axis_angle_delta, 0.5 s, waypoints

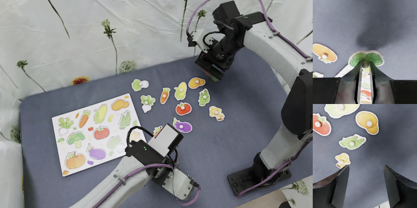R 357 -225 129, 24 22 -95, 68 -73 0, 62. L 130 66 65, -4 -22 -97, -62 77 -15, 13. Camera -13 106 822, 41 -13 -90, -31 -95 0

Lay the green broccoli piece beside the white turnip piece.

right position: -9.0 -5.5 12.6; rotation: 0.00 0.00 -1.00 35.6; gripper: 8.7
left position: 9.1 -3.8 1.0; rotation: -0.05 0.09 0.99 58.7; gripper: 0.0
